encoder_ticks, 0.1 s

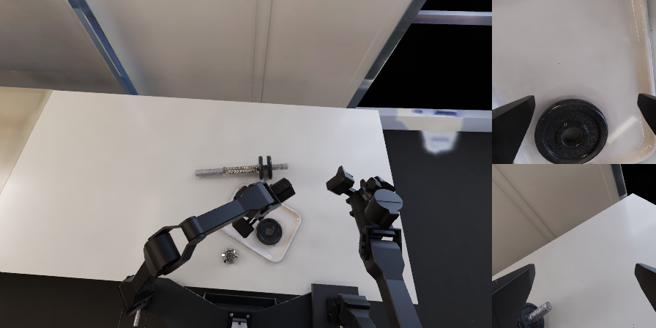R joints 0 60 38 -1 0 30, 358 -306 246, 92 -1 -39, -21 -86 -46, 85. L joints -54 125 103 -62 -4 -102, 274 -49 66, 12 -4 -99, 75 -66 11, 86. Camera 58 -8 914, 43 2 -90, 7 -100 1
2043,2729,2476,2038,2050,2392,85,1435,3474,3217,1347,1999,883,86

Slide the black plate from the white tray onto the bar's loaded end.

2043,2729,2476,2038,2050,2392,86,1323,3521,3287,1232,1944,953,86
